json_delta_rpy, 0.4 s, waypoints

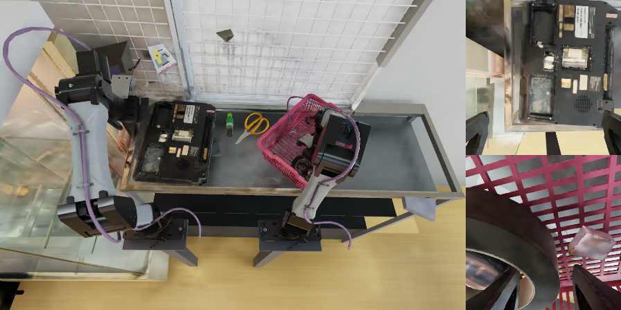R 255 -352 26, -18 -12 -98, 55 -84 0, 40. L 273 269 301, 46 -2 -89, -1 -100 1, 90. Camera -175 -19 896, 47 -1 -88, 1 -100 2

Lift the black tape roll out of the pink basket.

{"right": {"position": {"x": -0.2, "y": 0.1, "z": -0.2}, "rotation": {"roll": 0.0, "pitch": 0.1, "yaw": 0.0}, "grip": 0.00}, "left": {"position": {"x": 0.0, "y": 0.0, "z": 0.1}}}
